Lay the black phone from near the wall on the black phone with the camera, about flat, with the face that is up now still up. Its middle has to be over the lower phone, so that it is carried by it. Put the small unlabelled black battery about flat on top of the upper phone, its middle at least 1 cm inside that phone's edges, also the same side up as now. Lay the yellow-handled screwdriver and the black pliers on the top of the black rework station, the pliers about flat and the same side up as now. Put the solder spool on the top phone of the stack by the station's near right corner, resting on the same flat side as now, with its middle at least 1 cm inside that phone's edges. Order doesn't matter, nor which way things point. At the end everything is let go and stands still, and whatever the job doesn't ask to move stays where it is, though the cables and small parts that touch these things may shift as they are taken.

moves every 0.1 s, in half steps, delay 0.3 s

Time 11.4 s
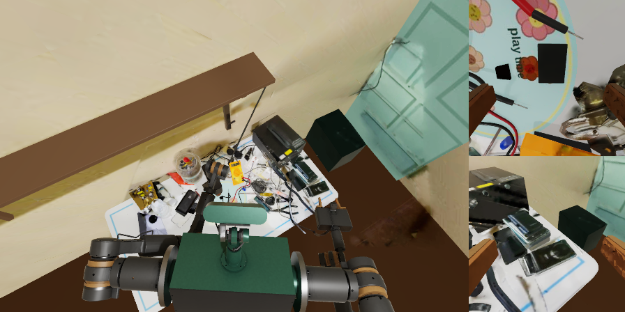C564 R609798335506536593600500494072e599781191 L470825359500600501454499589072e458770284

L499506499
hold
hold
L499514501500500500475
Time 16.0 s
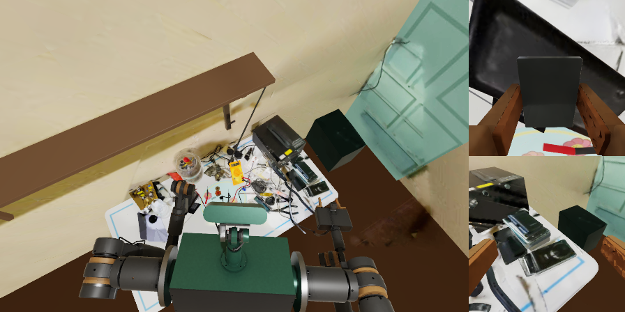C564 R609798335506536593600500494072e599781191 L432833339500600502496498600033e431793268

hold
hold
L499500501500500500515
L500500500500500500515
L500500500500500500509
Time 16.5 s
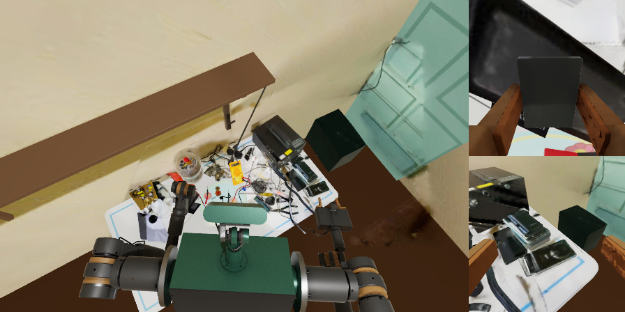C564 R609798335506536593600500494072e599781191 L432834339500600501496499600033e431793267

hold
hold
hold
L500482500
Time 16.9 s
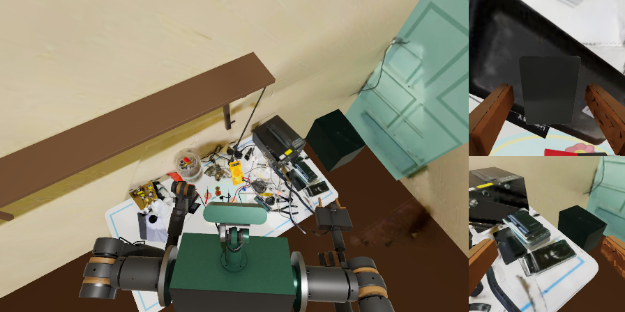C564 R609798335506536593600500494072e599781191 L432834339500600501496499600047e431793267

L499462499
L497448500
L496442499
L493424496
L490406493
L494422497
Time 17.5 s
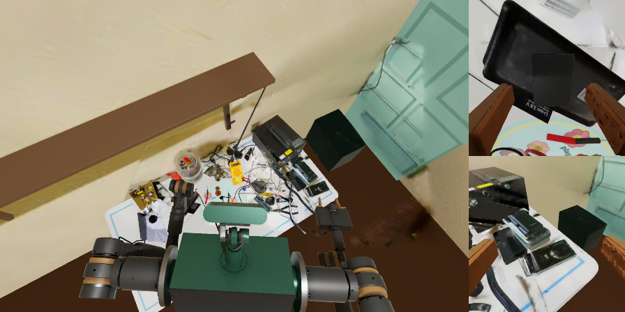C564 R609798335506536593600500494072e599781191 L431827338500600500496500600047e432792270

L496446501
L499474501
L500494503
hold
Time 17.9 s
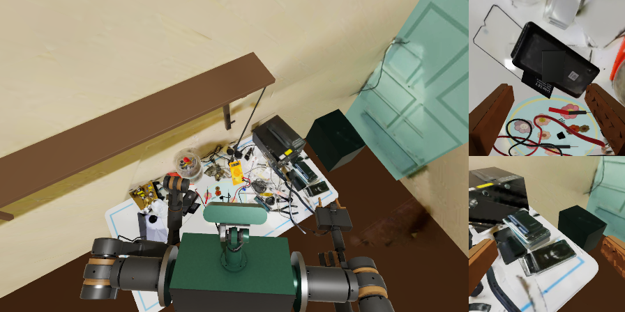C564 R609798335506536593600500494072e599781191 L430811336500600501495499600047e435789277

hold
R480500502490500501500
R459502506482500501500
R425496511469498502500
R401498515456498503500e518570643
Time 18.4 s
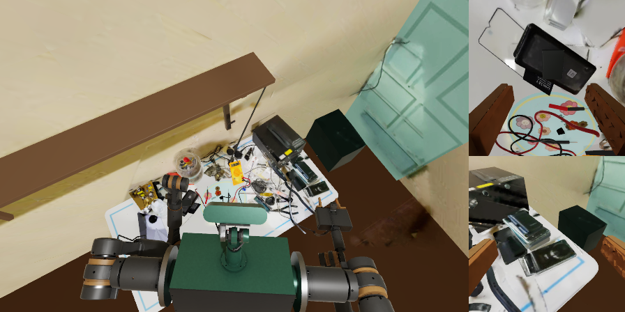C564 R608798335506538592600500493072e599782193 L430809337500600501496499600047e435789279

R379488522452498505500e490578703
R377490522449496502500
R365488519456498503500
R367490514465502504500e405494655
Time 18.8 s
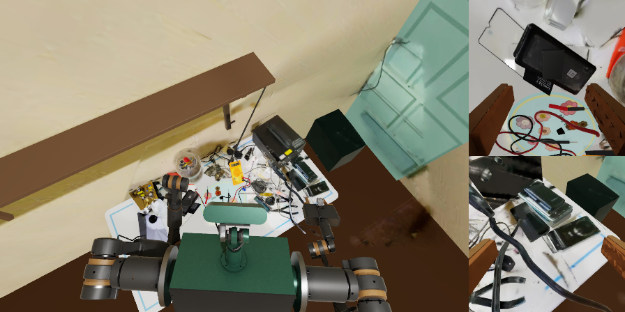C564 R591800336505563577600500493072e597792213 L430809337500600501496499600047e435789279

R368502502472508505500e423482602
R376504498480510502500
R372508488482508504500
R372508488482508504500
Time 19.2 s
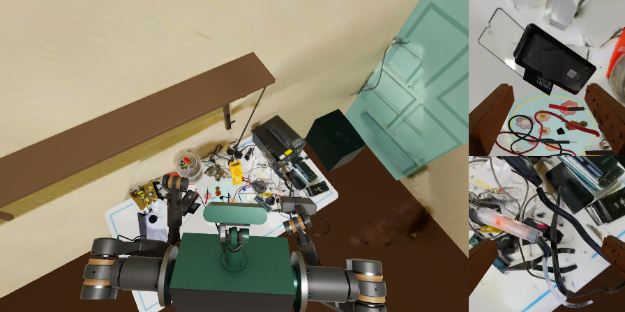C564 R565800338504585553600500492072e578796250 L430809337500600501496499600047e435789279

R379524486482514501500
R384536486484520501500
R411556488494542500500
R434572492506562497500
